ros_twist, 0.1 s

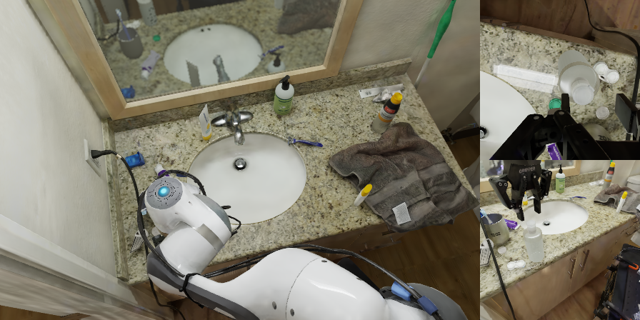R 495 118 198, 2 2 -100, 25 97 3, 51. Camera 201 171 1172, 35 -29 -89, -65 -76 0

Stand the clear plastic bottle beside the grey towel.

twist: {linear: {x: 0.000, y: -0.002, z: 0.004}, angular: {x: 0.00, y: 0.00, z: 0.00}}
gripper: {position: 0.052}
